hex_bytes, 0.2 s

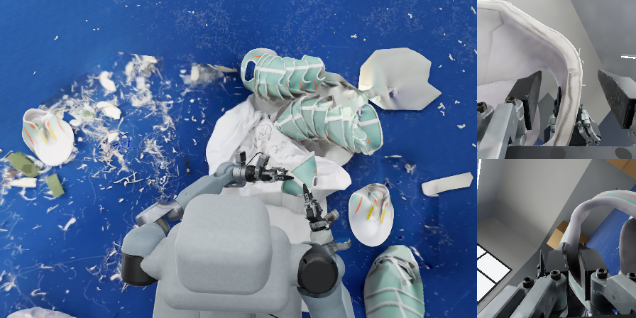R 247 1048 270, -29 -24 93, 52 77 36, 10. L 208 1048 309, 83 -53 -20, -55 -68 -48, 51. Camera 1517, 1 94 33, 100 -1 0

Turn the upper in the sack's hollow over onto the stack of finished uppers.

8048047FB7FC7FB7F8FFF8038076DB7FD8068057BF
